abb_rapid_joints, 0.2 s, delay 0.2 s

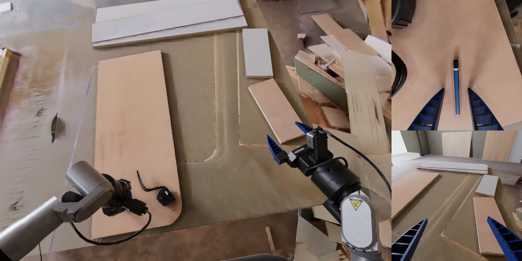R joints 11 -17 -24 -121 113 -47 48, 436 -312 222, 92 27 -29, 28 -96 -1, 102. L joints -47 61 -60 -96 -115 -72 -17, 349 258 26, 0 0 -100, -88 48 0, 39. Camera 150 -27 882, 46 -2 -89, -15 -99 -6
T_ROB_R: MoveAbsJ [10.9,-17.3,-24.0,-121.0,113.2,-46.8,48.3], vmax, fine, tool0;
T_ROB_R: g_MoveTo 102.2;
T_ROB_L: MoveAbsJ [-46.7,60.6,-59.9,-96.5,-115.3,-71.9,-16.9], vmax, fine, tool0;
T_ROB_L: g_MoveTo 39.0;

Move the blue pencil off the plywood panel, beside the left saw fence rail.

T_ROB_L: MoveAbsJ [-46.8,60.7,-59.8,-96.7,-115.2,-72.2,-16.9], vmax, fine, tool0;
T_ROB_L: g_MoveTo 0.0;
